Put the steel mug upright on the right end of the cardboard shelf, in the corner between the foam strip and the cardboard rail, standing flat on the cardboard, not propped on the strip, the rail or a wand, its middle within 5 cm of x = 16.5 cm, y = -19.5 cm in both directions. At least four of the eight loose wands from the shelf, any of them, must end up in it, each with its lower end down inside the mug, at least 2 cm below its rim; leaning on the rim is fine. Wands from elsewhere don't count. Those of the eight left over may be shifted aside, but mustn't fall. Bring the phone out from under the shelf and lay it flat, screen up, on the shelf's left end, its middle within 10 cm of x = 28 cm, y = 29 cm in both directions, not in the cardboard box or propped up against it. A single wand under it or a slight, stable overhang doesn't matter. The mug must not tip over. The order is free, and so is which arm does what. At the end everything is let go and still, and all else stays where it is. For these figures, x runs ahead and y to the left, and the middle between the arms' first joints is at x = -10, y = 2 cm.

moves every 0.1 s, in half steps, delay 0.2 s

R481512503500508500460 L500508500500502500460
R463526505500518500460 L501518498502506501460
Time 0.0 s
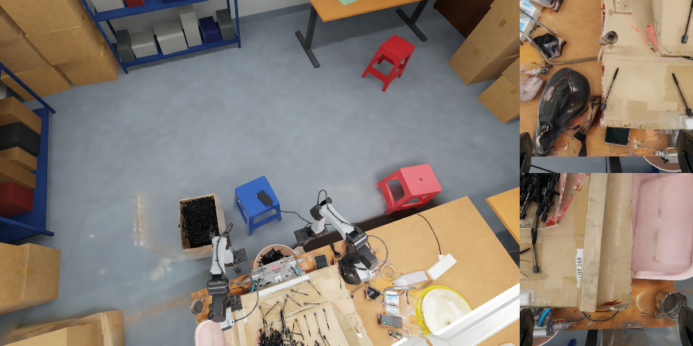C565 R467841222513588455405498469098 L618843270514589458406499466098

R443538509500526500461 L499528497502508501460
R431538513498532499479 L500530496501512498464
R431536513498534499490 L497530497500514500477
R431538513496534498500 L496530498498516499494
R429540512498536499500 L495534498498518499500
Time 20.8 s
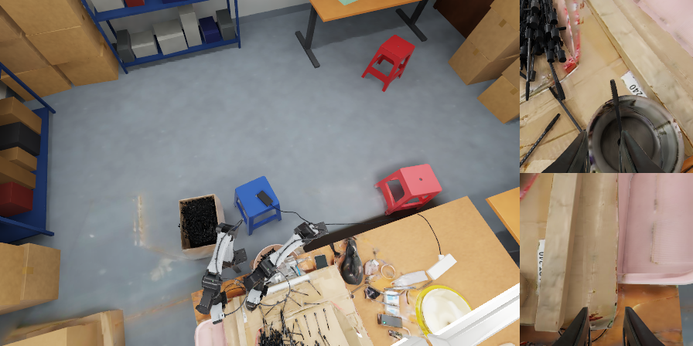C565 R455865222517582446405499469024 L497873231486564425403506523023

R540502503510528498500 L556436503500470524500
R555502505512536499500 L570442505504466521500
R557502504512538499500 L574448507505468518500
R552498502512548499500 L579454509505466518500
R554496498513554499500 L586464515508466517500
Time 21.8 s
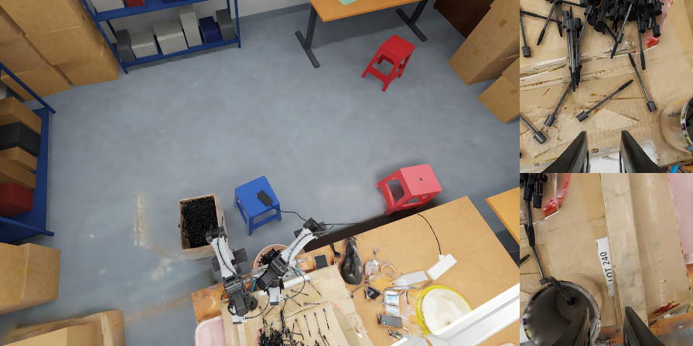C565 R482868225508590457400505493024 L522870237506576435401496486023

R562484489503550499500 L583506529515474516500
R564486489501550498500 L583506529516476514500
R543486489498538499500 L556498521511484514500
R544488491498538499500 L555500523511484514500
R552486493500538500500 L563504526514482513500
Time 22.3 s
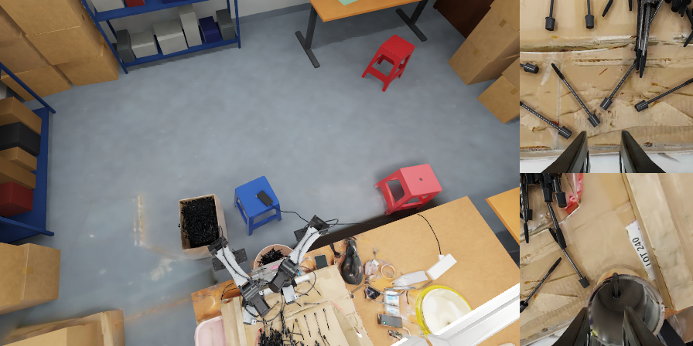C565 R495868226499593464401504513024 L538875241513583445405496470023

R570488492501540498500 L579510529517478512500
R548492491498532499500 L554500522510484511500
R545496492498532499500 L551502523510484511500
R546498495500534500500 L560506527512482512500
R560506494502536501500 L576512530517478512500
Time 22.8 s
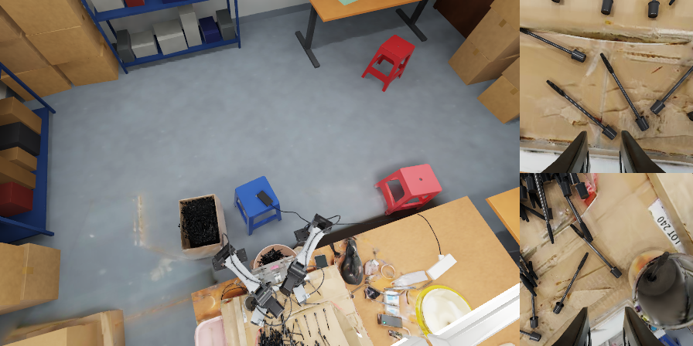C565 R507868226494595470406504533024 L552880245517588456410496457023

R544506496500528500500 L553502524510486511500
R537514497500528500500 L549502522510486511500
R536520499503530499500 L558506526512484512500
R542528499505532498500 L570510530515480511500
R532526501506526501500 L548504524511488509500
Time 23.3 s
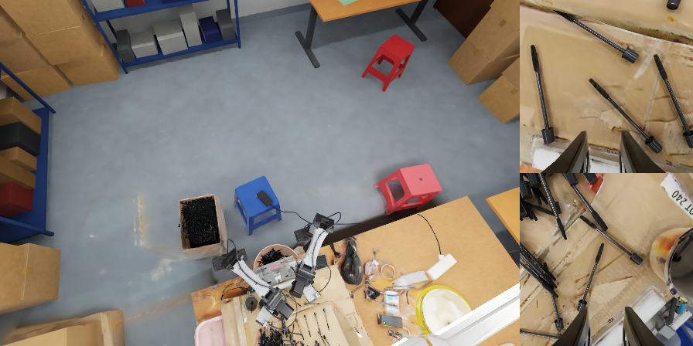C565 R514870226490596475412503547024 L563885247519592466415498447023

R527530503506526501500 L535498520507492510500
R525532503505526498500 L530498520507494510500
R527536503505526498500 L533498519507494508500
R524536504504524500500 L529494518506496507500
R521528503502518501500 L518492515504498506500
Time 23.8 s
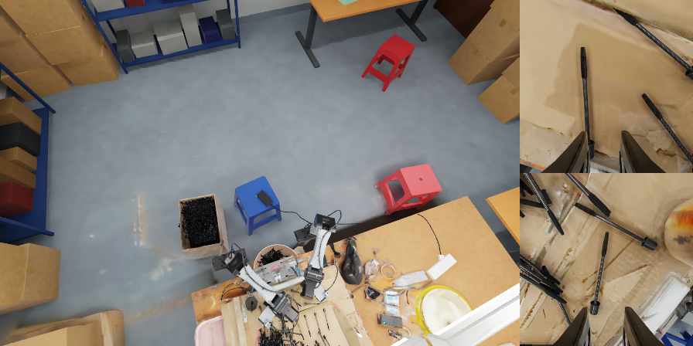C565 R519877226487598483422500562024 L575889251520595477423501436023

R518526504502514501500 L509490513502500505500
R516524503501512503500 L503488512
R514528504503512503500 L502488510
R514530504505512504500 L502486510
R513530506505512504500 L502486510
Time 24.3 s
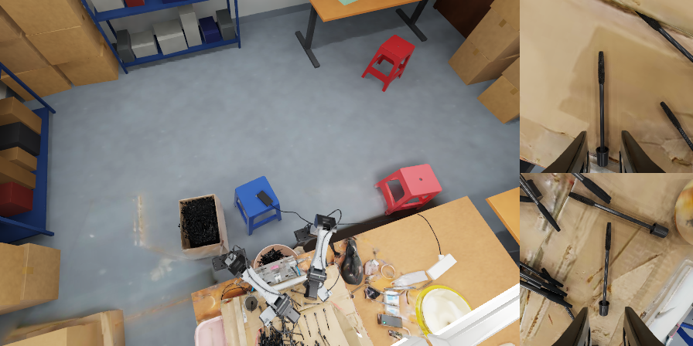C565 R522881226488598486428501569024 L578890252520596479425502434023

R512528503503510503500 L502486510
R510522502500508504500 L501486507
R505518504500506504500 L500490504
R503518503501504507500
R502516505501502507500
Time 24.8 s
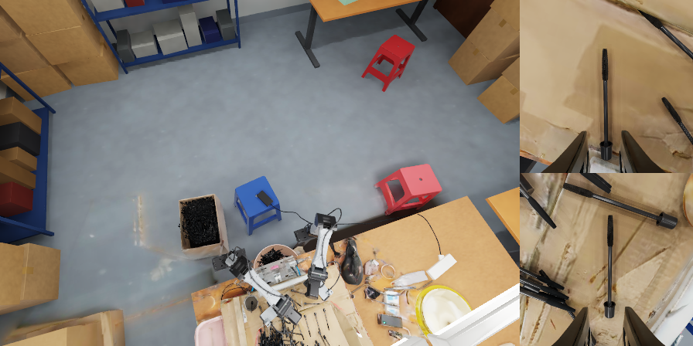C565 R523884226488599489432500574024 L578889253519596479424501435023

R503516503501502507500
R503514503501502507500
R503510503
R502504501
hold
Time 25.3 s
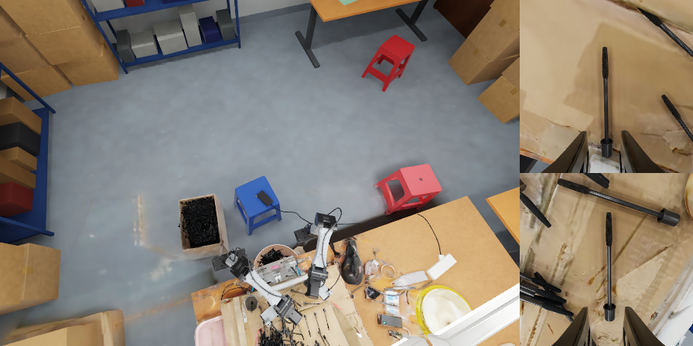C565 R524886227487599491433498574024 L578889253518596479424500435023

R500496496
R500496496
R500496496
R501496498
R501496498
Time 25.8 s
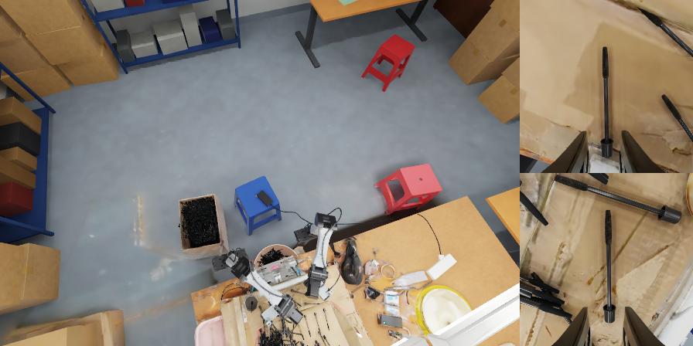C565 R524886227486598490434498575024 L578889253518596479424500435023

hold
hold
hold
hold
hold
